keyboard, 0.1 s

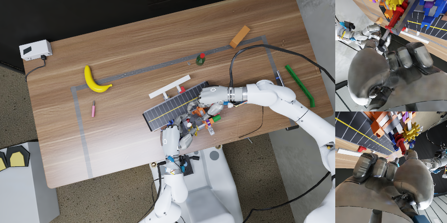R 117 935 85, -40 75 -52, 78 -3 -63, 33, tips -63 -143 230, -61 -184 230, -28 -145 132, -7 -147 129, 13 -153 122. L 100 896 63, 65 52 56, -66 3 75, 15, tips -63 155 215, -66 181 218, -33 152 123, -12 154 120, 8 159 113. Camera 1133, 0 99 11, 100 0 0

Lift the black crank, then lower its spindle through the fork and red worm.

R> z3 L> r1 x15
